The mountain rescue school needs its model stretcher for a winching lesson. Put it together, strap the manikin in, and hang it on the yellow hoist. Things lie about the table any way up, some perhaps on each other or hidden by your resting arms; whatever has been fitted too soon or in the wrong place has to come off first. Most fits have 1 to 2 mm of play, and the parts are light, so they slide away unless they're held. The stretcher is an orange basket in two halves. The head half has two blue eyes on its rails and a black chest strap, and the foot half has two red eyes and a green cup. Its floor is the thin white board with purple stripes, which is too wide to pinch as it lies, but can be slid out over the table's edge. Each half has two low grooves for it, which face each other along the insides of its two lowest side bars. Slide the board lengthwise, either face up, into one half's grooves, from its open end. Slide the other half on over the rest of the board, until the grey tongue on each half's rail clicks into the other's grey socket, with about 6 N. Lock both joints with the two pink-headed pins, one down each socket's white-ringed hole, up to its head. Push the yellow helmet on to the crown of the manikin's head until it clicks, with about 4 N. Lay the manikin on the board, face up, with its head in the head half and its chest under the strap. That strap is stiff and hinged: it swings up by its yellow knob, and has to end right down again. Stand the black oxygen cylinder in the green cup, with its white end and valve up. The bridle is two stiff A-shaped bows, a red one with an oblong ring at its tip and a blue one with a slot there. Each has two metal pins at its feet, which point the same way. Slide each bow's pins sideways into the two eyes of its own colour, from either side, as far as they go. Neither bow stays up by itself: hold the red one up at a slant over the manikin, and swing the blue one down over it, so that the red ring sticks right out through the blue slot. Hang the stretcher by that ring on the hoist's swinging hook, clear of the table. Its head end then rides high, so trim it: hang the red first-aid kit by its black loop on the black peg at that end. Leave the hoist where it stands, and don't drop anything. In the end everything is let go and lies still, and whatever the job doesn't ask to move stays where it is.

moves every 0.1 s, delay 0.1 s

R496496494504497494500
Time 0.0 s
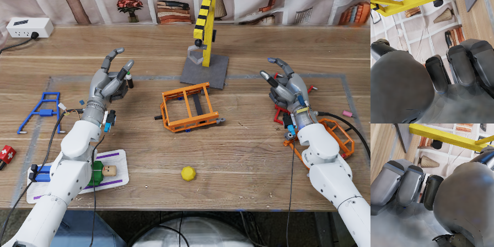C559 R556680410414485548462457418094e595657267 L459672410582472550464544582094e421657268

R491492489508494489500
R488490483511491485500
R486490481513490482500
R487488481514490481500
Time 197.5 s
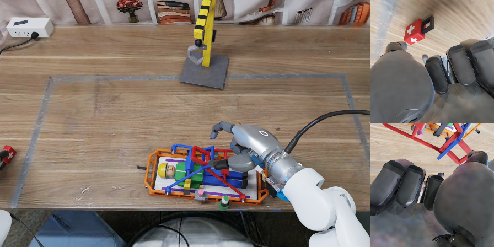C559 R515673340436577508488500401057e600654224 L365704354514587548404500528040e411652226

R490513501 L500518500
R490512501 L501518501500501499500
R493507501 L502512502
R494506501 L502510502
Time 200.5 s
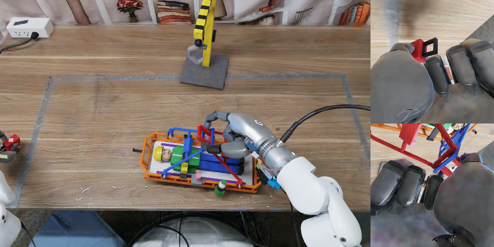C559 R511669349425566509486498401034e594659230 L373705361499592539419477553020e403647228

R509489531501502501490 L509500506497509512490
R509489526502502501490 L508500505498507509490
R510488527502502501490 L508499505497508509490
R510489531501502501490 L509498506496510512490
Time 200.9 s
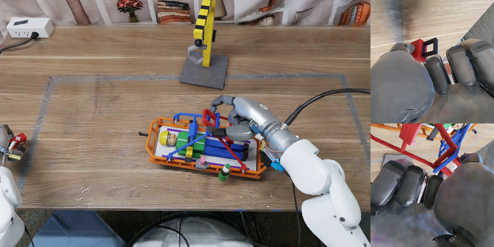C559 R515667359425565511484498401034e593661237 L376706362491593536428469562020e400644229

R509489527502503501490 L507498505498507509490
R509487528503503501490 L508500505498507509490
R509488531 L509500506497510512490
R508489525 L506499505497508509490
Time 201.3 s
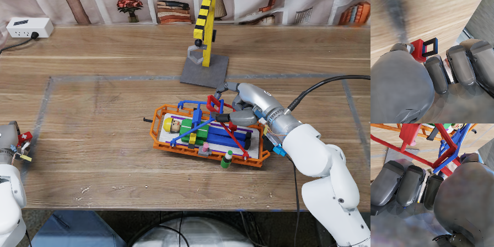C559 R518666369425564513481498402034e592662245 L380705365481592534441462571020e397642232

R509487527502502501490 L507499505497507509490
R510488531501503501490 L509499507497509512490
R508489526502502501490 L507499506498507509490
R508487527502502501490e503496522 L507499505497508509490
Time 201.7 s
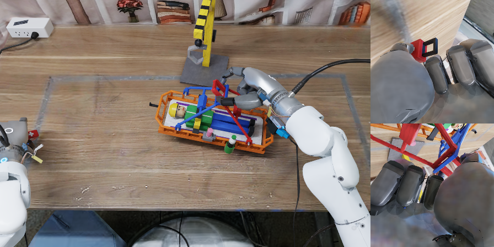C559 R521663379425564515478498402034e592662254 L383705367472590533455458579020e394639235

R509488531e503495526 L509498506497510512490
R509488526502502500490 L507498505498507509490
R507488525502502501490 L507500505497507509490
R506489529502502501490 L509499507497510512490
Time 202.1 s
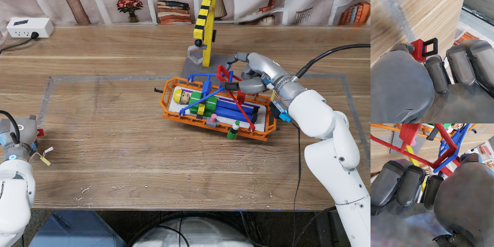C559 R524661388424563517476498403034e592660262 L386705369464588532470456585020e392636238

R497490526 L511497509497512515490
R485491518 L511498509496512515490
R485494508 L512499509496512515490
R493495503 L511497509496512515490
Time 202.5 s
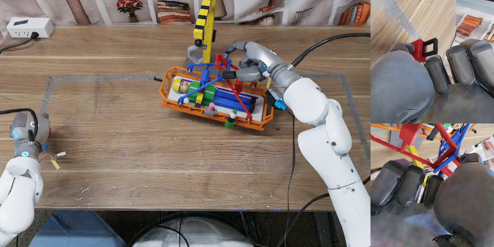C559 R522660396425563518475498403034e590660268 L391705372453581535493458590020e390633242

R500494502 L511498509496512514490
R501494502 L511497510497512514490
R500494502 L511497510497511515490
R500494502 L511497509496511515490
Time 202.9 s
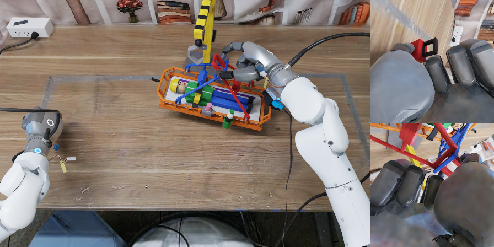C559 R522660396425563518475498403034e589660269 L396705375444573539517464592020e388630246

R500495502 L511496510497512514490
R500496501 L511495510497512514490
R500498501 L511496510497512515490
L511496510497512515490e501501507
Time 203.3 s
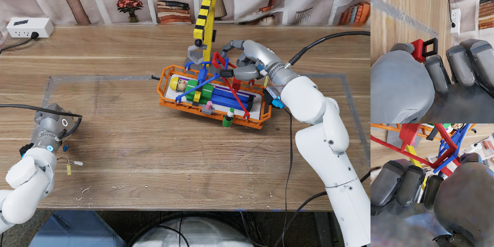C559 R522659397424563519475499403034e589660269 L401704378437563545539476589020e387628250

L512496510497511514490e502502506
L512496510497511513490
L511501509498509510490
L508506507499506507490
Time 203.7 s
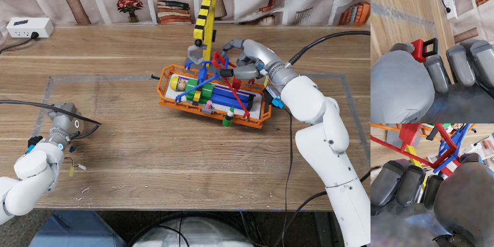C559 R522659397424563519475499403034e589660269 L405704381433552553557490582020e388628253

L504507504499503504490
L502508502
L500507502
L500508501
